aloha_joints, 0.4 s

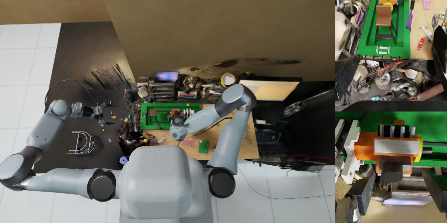R joints -149 -68 72 122 -49 -31 -63, 406 -76 282, 58 2 -81, -8 100 -4, 63. L joints 147 6 -89 -88 -53 -17 70, 369 296 402, 3 -81 -59, -100 -4 0, 101. Camera 60 -28 1460, 29 0 -96, -3 -100 -1
[2.560, 0.108, -1.553, -1.537, -0.930, -0.302, 1.215, 1.00, -2.595, -1.186, 1.264, 2.133, -0.851, -0.535, -1.098, 0.62]

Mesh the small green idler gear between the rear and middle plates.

[2.560, 0.108, -1.553, -1.537, -0.930, -0.302, 1.215, 1.00, -2.462, -1.125, 0.985, 2.340, -1.260, -0.300, -0.843, 0.62]
